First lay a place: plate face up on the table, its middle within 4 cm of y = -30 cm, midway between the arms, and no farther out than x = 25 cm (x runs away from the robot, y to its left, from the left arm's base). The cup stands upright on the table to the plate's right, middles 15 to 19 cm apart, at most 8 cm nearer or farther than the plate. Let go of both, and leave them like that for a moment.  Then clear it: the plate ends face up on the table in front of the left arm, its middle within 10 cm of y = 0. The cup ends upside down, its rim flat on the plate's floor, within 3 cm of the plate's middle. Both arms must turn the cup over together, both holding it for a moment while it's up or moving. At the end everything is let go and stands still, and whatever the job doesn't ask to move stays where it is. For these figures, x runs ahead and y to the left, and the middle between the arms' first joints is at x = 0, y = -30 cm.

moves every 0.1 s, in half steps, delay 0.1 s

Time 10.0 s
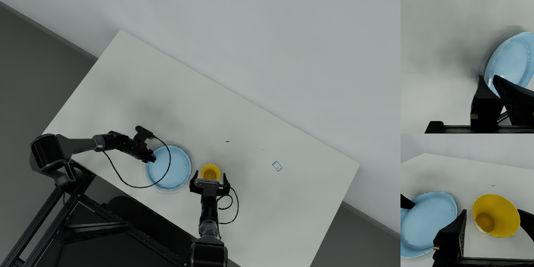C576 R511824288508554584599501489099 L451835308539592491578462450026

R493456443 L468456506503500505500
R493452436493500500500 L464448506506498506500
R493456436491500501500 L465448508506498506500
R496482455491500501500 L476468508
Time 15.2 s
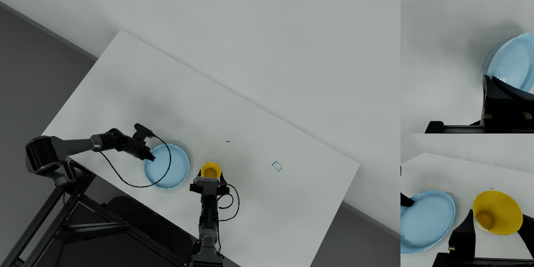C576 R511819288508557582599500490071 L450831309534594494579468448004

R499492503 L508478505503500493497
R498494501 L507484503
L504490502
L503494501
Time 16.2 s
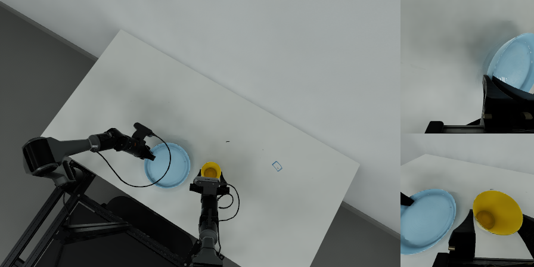C576 R511818288508556582599501489071 L450828310537593496579466448004

R496496505501506509490 L460502534498488501497
R494494509503506512490 L446508538497486502497
R492494510504508514490 L440510540497484502497
R490492511503510517490 L439510538497484502497
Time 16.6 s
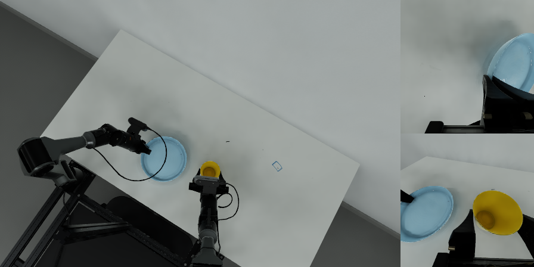C576 R510817289507556583599506488071 L444827317538593498582466454004

R490492514504510518490 L442510539497484502497
R490492514504510518490 L442510539497484502497
R488492515503510519490 L442508536496484500497
R486492516503510519490 L442508536496484500497
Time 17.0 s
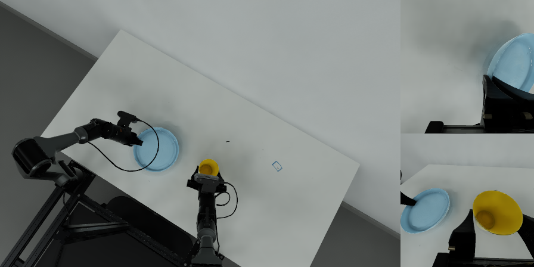C576 R507816292506554584597516484071 L435828325537593502586466461004

R486494516503510519490 L442508536496484500497
R485496514503510519490 L441510534496486500497
R486496516501510521490 L443510533496486500497
R486496516501510521490 L443510533496486500497
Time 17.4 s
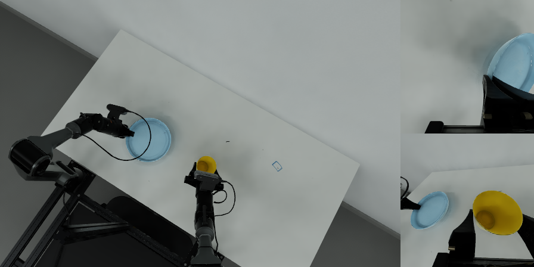C576 R504813294504552585594526480071 L427828333538592506589466469004

R485498517501508521490 L445510532496484500497
R485500517501508521490 L445510532496484500497
R485500517501510521490 L445512532496484500497
R485498517501510521490 L446512534493484500497
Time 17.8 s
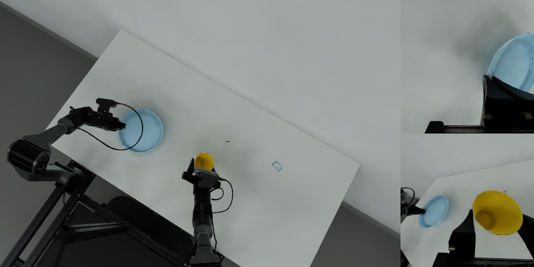C576 R501811297501550586590538477071 L418827340537592510591466476004

R485498517501510521490 L449514535493484500497
R485498517501508521490 L451512538494484499497
R483498518499508522490 L451518538494484499497
R483498518499508522490 L452524537494486499497
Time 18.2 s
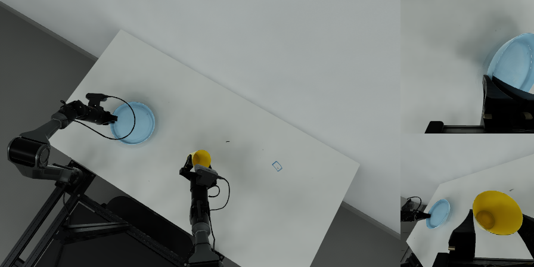C576 R498809300499548588583549474071 L408829348536593513593466486004

R483500518499508522490 L463538528494488499497
R483500518501510521490 L473550521496490498497
R484500520501510521490 L484548512497494499497
R484498520501510521490 L488544507
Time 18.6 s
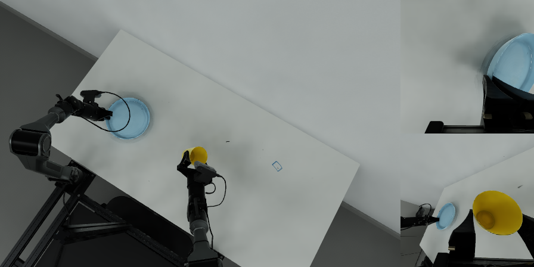C576 R494808303498547588576558471071 L404834352536592512593465489004

R485494521501508521490 L493536500
R484494520503508519490 L494530494
R484496520501508521490 L494524490496496500519
R484498520501508521490 L491524489496496500519
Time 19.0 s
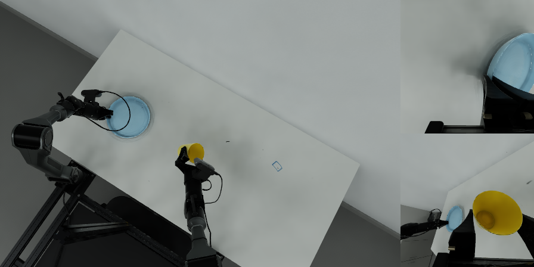C576 R491805306496545589567568469071 L405836353537592514593464489014

R484496520501510521490 L488512489496496500512
R484498520501508521490 L483502485495496503500
R484496520503508519490 L478484481495496503500
R484496520503508519490 L477466479495498503500
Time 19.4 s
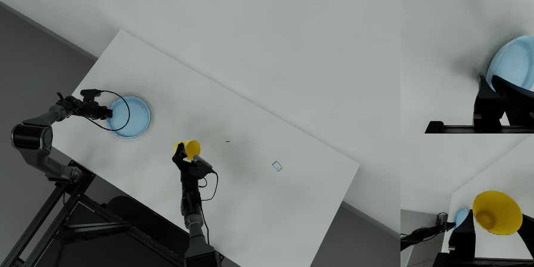C576 R488803309494543590558575468071 L403835354536592515593465490021

R483494522503508519490 L498458471493486497500
R483494522503508519490 L518456465493476493500
R485494521504510521490 L534456464498462489500
R485494521504510521490 L543462459499458487500
